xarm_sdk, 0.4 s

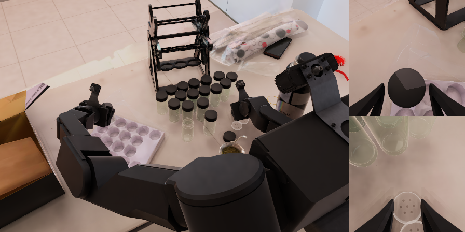R 454 -236 13, 57 -12 -82, -21 -98 0, 35. L 639 225 91, 56 -60 -58, -73 -68 0, 57. Camera -118 344 897, 58 -30 -76, -47 -88 0
right.set_servo_cartesian([454.4, -236.0, 13.4, 180.0, -35.4, -12.1])
right.set_gripper_position(300)
left.set_servo_cartesian([638.9, 224.5, 90.7, 180.0, -54.8, -47.1])
left.set_gripper_position(486)

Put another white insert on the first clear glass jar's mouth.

right.set_gripper_position(247)
left.set_servo_cartesian([638.9, 223.3, 92.1, 180.0, -55.0, -47.0])
left.set_gripper_position(490)
